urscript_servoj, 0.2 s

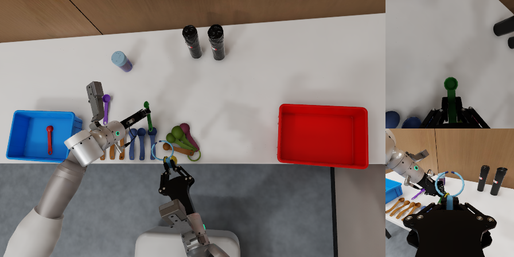R joints 14 37 -48 -118 40 15 -30, 473 -43 199, 89 39 -24, 40 -91 -1, 11. L joints -51 12 42 -52 -102 32 42, 647 75 71, 53 -29 -79, 27 -83 49, 12. Camera 447 -216 861, 18 17 -97, 1 -99 -17
servoj([0.2437, 0.6448, -0.8385, -2.0553, 0.6937, 0.2631, -0.5249]) # right
rq_move(216) # right
servoj([-0.8887, 0.2116, 0.7295, -0.9147, -1.7863, 0.5503, 0.7317]) # left
rq_move(213) # left

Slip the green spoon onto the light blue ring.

rq_move(255) # right
servoj([-0.7512, 0.2421, 0.5633, -1.0692, -1.9667, 0.4481, 0.7976]) # left
rq_move(255) # left
